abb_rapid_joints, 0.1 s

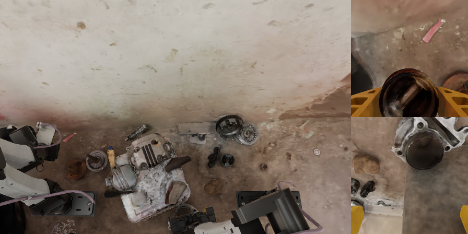R joints 111 108 45 -30 20 -82, -39 -85 -52, 32 7 -94, -23 97 -1, 94. L joints 31 101 13 26 -2 40, 215 479 -74, 39 28 -88, -9 -94 -34, 48. Camera -27 -47 893, 35 2 -94, 0 -100 -2
T_ROB_R: MoveAbsJ [110.6,107.6,44.6,-30.2,19.6,-82.4], vmax, fine, tool0;
T_ROB_R: g_MoveTo 94.0;
T_ROB_L: MoveAbsJ [30.9,100.6,13.2,26.0,-1.9,40.5], vmax, fine, tool0;
T_ROB_L: g_MoveTo 47.6;

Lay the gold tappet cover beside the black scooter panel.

T_ROB_R: MoveAbsJ [109.1,109.7,47.1,-29.5,18.7,-86.8], vmax, fine, tool0;
T_ROB_L: MoveAbsJ [37.8,119.7,17.5,39.7,4.5,28.3], vmax, fine, tool0;
T_ROB_L: g_MoveTo 3.9;
